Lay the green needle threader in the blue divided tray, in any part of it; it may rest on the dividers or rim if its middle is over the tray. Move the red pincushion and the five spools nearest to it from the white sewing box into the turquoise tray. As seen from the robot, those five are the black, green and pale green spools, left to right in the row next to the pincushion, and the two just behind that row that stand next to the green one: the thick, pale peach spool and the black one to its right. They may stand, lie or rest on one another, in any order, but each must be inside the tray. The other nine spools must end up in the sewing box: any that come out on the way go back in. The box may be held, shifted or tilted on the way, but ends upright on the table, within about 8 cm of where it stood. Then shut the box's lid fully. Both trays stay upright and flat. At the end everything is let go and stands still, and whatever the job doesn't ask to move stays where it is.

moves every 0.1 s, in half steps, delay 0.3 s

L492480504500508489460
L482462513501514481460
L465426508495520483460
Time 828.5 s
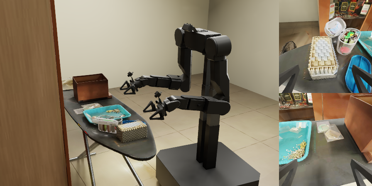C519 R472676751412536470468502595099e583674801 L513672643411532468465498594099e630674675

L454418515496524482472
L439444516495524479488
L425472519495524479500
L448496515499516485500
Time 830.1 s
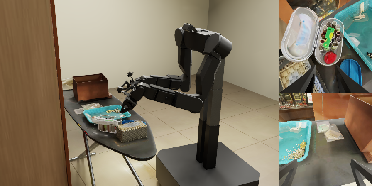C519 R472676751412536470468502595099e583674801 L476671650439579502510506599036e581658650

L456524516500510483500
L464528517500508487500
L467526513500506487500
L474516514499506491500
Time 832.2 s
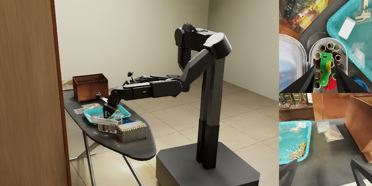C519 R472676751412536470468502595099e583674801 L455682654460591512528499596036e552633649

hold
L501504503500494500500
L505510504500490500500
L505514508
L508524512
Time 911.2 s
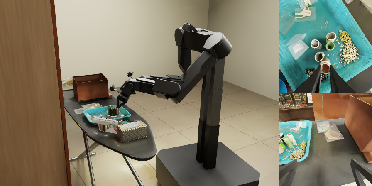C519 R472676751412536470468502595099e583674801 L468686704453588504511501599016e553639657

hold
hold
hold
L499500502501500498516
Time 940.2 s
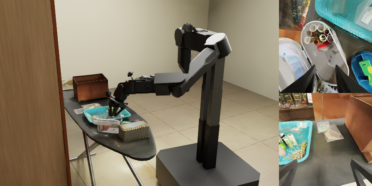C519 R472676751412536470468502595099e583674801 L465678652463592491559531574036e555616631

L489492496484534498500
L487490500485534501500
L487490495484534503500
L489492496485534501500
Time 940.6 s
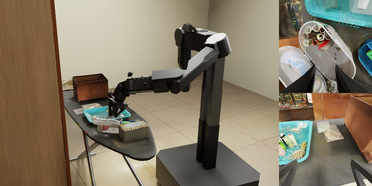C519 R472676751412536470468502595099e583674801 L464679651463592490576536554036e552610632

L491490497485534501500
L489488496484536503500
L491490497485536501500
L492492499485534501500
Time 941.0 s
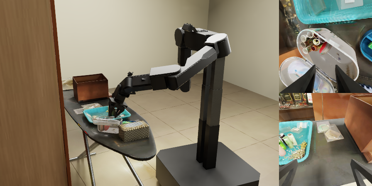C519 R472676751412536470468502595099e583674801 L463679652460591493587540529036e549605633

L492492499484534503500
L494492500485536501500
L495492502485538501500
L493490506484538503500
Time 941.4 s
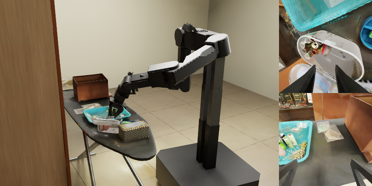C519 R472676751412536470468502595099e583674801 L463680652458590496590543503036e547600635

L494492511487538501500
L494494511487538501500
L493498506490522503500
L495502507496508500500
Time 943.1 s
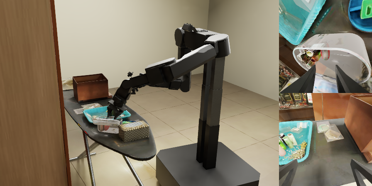C519 R472676751412536470468502595099e583674801 L462683651456590500583540462036e543596638

hold
hold
hold
L501510503
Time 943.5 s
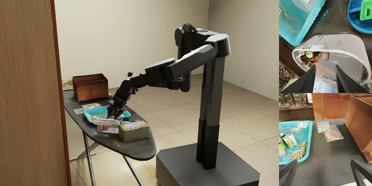C519 R472676751412536470468502595099e583674801 L462684652456590500583540462036e543597638

L501518503500498500500
L504522501
L504512501
L501508498500498500500
L501510498
L503516499500496500500
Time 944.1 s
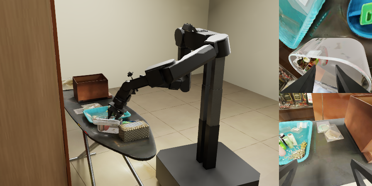C519 R472676751412536470468502595099e583674801 L462687653457590500584540463036e543599639

L504518501
L503510503
hold
hold
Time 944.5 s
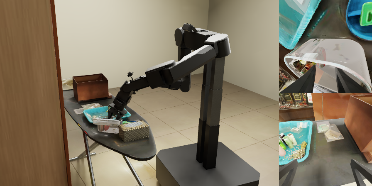C519 R472676751412536470468502595099e583674801 L462689652456590499584540464036e543600640

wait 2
L496500500
L489500502
L484502503
L485502501
L489504496
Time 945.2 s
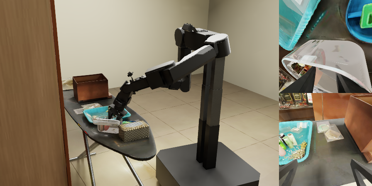C519 R472676751412536470468502595099e583674801 L462690653456590499584541464036e543601640

L490508492
L492512493
L493512495
L498514495
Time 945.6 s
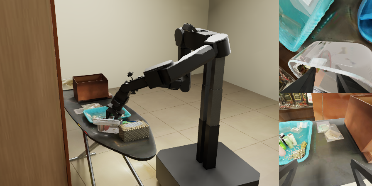C519 R472676751412536470468502595099e583674801 L459689654456590500584542465036e541601644

L501516492
L503516492
L507514492494500493500
L509512493490502488500
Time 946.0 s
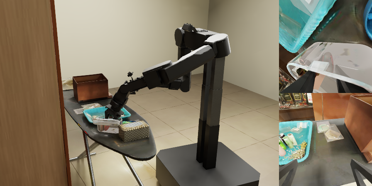C519 R472676751412536470468502595099e583674801 L457691654456590500584542465036e539603647

L509510493488504485500
L509508488487504484500
L510506480487502484500
L506502479486502486500
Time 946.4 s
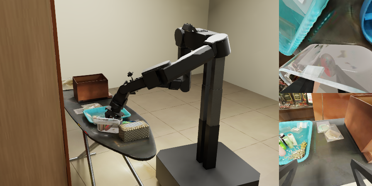C519 R472676751412536470468502595099e583674801 L458693654460592498586537464036e538603650

L500496483488500491500
L499496487490500492500
L498496489493500495495
L496496488494500500495
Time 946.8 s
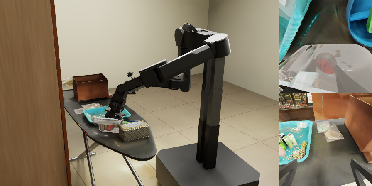C519 R472676751412536470468502595099e583674801 L461696653470595493588525460036e535603658

L502498490498500499494
L502500488496500499494
L502500490496500499494
L502500490496500500494
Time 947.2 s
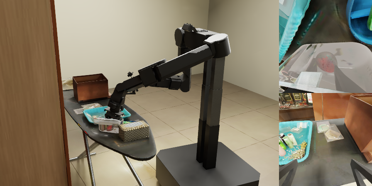C519 R472676751412536470468502595099e583674801 L460695653472596491589522459031e533604662

L501500498498500499494
L501500503503500499494
L501500498500500500494
L500500500500500500494
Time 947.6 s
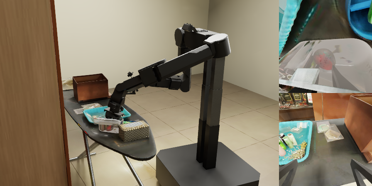C519 R472676751412536470468502595099e583674801 L460695651472596490589521459022e533604662

L500500500500500500494
hold
hold
hold
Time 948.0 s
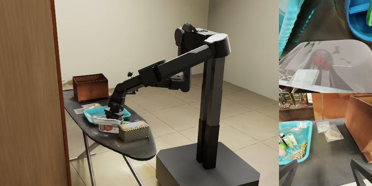C519 R472676751412536470468502595099e583674801 L460695652473596490589521459012e533604662

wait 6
L500484500501500503500
L500468500504500506500
L502446511511502510500
L498424506511500517500
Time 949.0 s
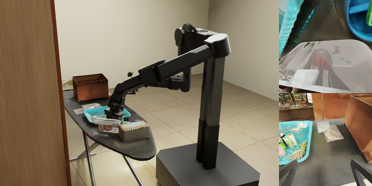C519 R472676751412536470468502595099e583674801 L461696652473596489589521459009e534603660

L500414517516500521514
L503416527518500521514
L502442524519488513509
L496462516516474508500
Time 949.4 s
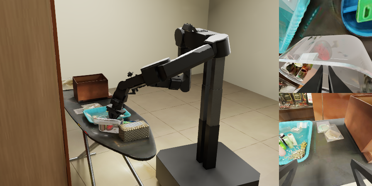C519 R472676751412536470468502595099e583674801 L462688651466594492588529461012e538599648

L492476505514466507500
L500490506516466504500
L508502501516466502500
L505498493516464502500
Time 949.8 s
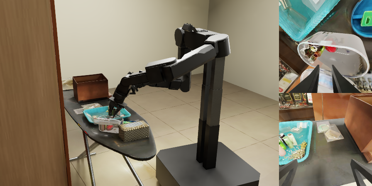C519 R472676751412536470468502595099e583674801 L462678654458591495589539477022e544597637

L502494490514462503500
L498492493513462505500
L503496492516464504500
L506498489516464502500
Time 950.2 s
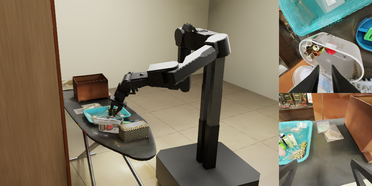C519 R472676751412536470468502595099e583674801 L463678655459591493591541503022e547602635

L505496493514464503500e523542489
L503494499513466505500e522544491
L504496506519466505500
L504494501516466504500
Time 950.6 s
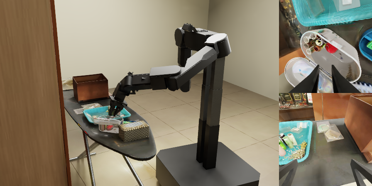C519 R472676751412536470468502595099e583674801 L464677653460591489586541531022e550608633

L504490495515466506500
L503492497517466506500
L507496498519466507500
L505496498519468507500
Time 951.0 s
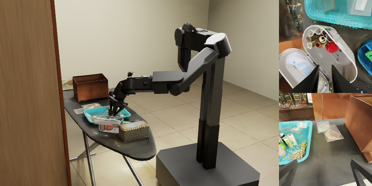C519 R472676751412536470468502595099e583674801 L464677653461591487573539556022e553615633

L508494496517468506500
L507492494517466506500
L508492496519468507500
L508494496517468506500
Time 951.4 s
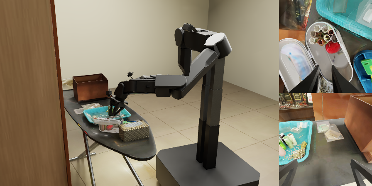C519 R472676751412536470468502595099e583674801 L465677652461591487555534576022e557621632

L508494496517466506500
L504494500519466507500
L503494503519468507500
L505494504517468506500
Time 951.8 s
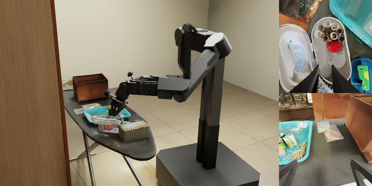C519 R472676751412536470468502595099e583674801 L467677650461591486533528590022e560627633

L504494512519470507500
L501494513519470507500
L502494507514468507500
L502494505509466510500
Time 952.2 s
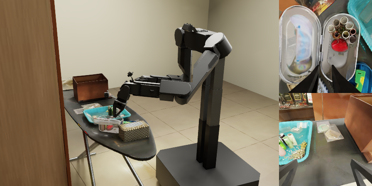C519 R472676751412536470468502595099e583674801 L468677647462591485507519598022e563632634

L504494506507466509500
L505496510508468507500
L502494507507466509500
L502496505507466509500
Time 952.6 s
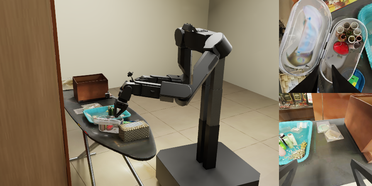C519 R472676751412536470468502595099e583674801 L470677647461590482480511597022e564636637

L505498504508466507500
L505500504508466507500e490506520
L504500501508466507500e488504521
L503502499506466507500
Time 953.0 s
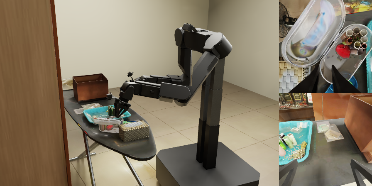C519 R472676751412536470468502595099e583674801 L471677646462589475455506589022e563640642

L502504501506464507500
L504506501509464505500
L506514496505478498500
L507518494505494493500
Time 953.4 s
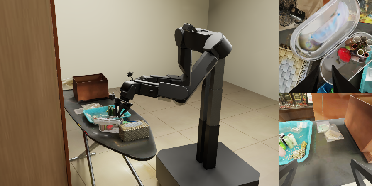C519 R472676751412536470468502595099e583674801 L473677646465588469433499574022e561641646

L506514489503496492500
L506512489502496494500
L507512488502496494500
L503506491502498494500e494484487
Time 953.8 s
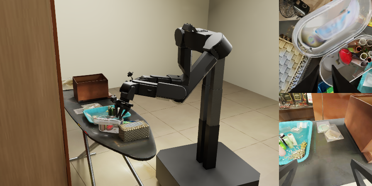C519 R472676751412536470468502595099e583674801 L474679646469590468425498566022e559642650

L501502492e494484487
L495492485
L494488481
L496488482
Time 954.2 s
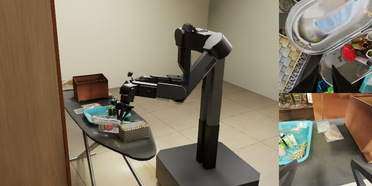C519 R472676751412536470468502595099e583674801 L475683647473592471424499565023e559642650

L496488482
L496488482
L497490486
L497494497
hold
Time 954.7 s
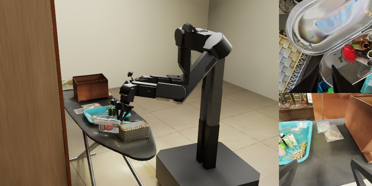C519 R472676751412536470468502595099e583674801 L475682646474592470424500565023e559641649

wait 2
L501504503500498500500
L503508503
L502518505
L502528505
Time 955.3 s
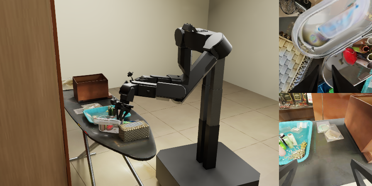C519 R472676751412536470468502595099e583674801 L475682645473591469424500565023e558640649

L507528505
L508528512
L507530515
L508536518
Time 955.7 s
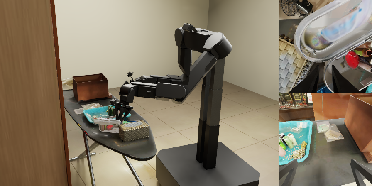C519 R472676751412536470468502595099e583674801 L474683643473590467423501564023e558641649

L511534517
L512534515505498498500
L510532514
L511532517506500496500
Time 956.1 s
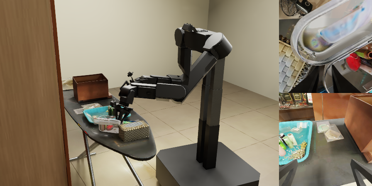C519 R472676751412536470468502595099e583674801 L474685643473590466423500564023e558641650

L511528517504500495495
L510522514503500497495
L509520516503500499494
L510518514503500499494
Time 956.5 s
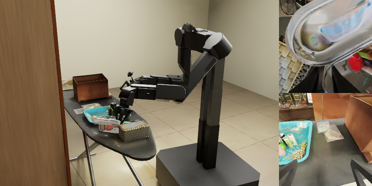C519 R472676751412536470468502595099e583674801 L474687643473590467423500563022e559642651

L509518516505502498494
L506512513503502499495
L502502507502500501495
L500500506502500501495
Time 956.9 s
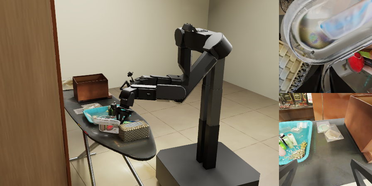C519 R472676751412536470468502595099e583674801 L475689643474591467423500563013e559643651

L499500504500500500495
L499500504500500500495
L499500502500500500507
hold
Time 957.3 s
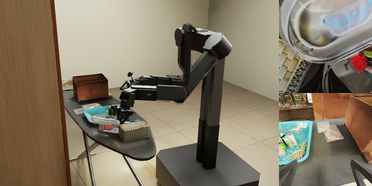C519 R472676751412536470468502595099e583674801 L475690644474591468423500563008e559643651

hold
hold
hold
L493494495500500500490
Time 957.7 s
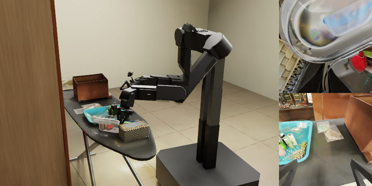C519 R472676751412536470468502595099e583674801 L475690645474591468423500564008e559643652

L488488491
L483472489498498499493
L479458488498496499493
L477436487499498504493
L476420489497502508493
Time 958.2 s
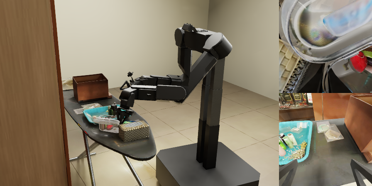C519 R472676751412536470468502595099e583674801 L475689645475592469423500564008e559643652

L471416491488514510493
L468420488479522509493
L471434487478526507493
L473446488479526505493
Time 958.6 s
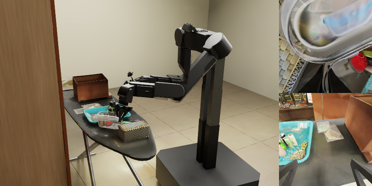C519 R472676751412536470468502595099e583674801 L474683646476593471423500564008e556640650

L476458485483526505493
L478462485488526504493
L478466485490526503493e501468464
L477466487492528504493e499464461
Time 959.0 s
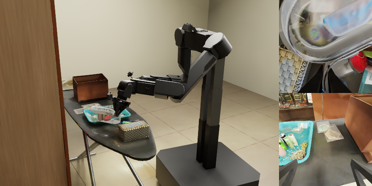C519 R472676751412536470468502595099e583674801 L470675646469589466436506576008e556636647

L477460481490532503493
L480464484493532502493
L482466485496532500493
L482464491496534499493
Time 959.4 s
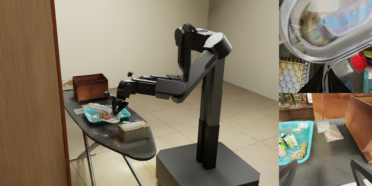C519 R472676751412536470468502595099e583674801 L467674646463588471453510588008e557633642

L483460489494534500493
L483458489496536500493
L484460492494534500493
L485460490491532501493
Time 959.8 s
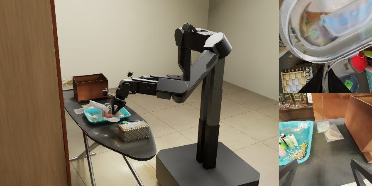C519 R472676751412536470468502595099e583674801 L465672647460589480478512597008e559630636

L482460496489534500493
L486462493485534499493
L484462492483530500493
L482462491481528499493
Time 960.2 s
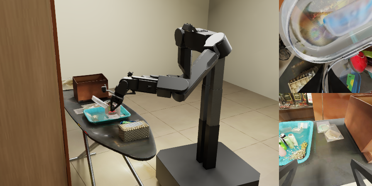C519 R472676751412536470468502595099e583674801 L463668650457590489505514599008e559625632

L480462497477528500493
L477458498473528503493
L476458506472528507493
L475460510471526509493
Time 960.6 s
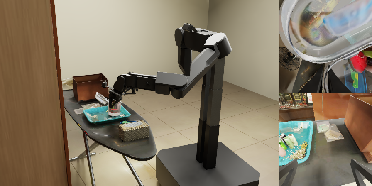C519 R472676751412536470468502595099e583674801 L461664653457590491530524592008e557619631

L474460518469526508493
L472458530471528510493
L468454541471530515493
L470456542469528514493
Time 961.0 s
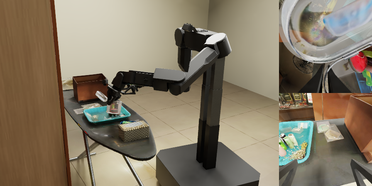C519 R472676751412536470468502595099e583674801 L459661654453586483546541579008e554613631

L471460543471526515493
L468460546470526519493
L468462546470526519493
L469466548470524519493
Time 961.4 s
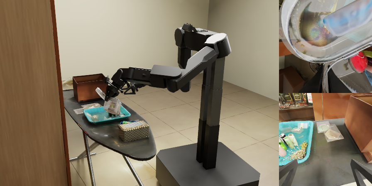C519 R472676751412536470468502595099e583674801 L454657660443578475555559559008e550609634

L468466546469522520493
L469470548469520520493
L472476547469516520493
L472482547468514522493
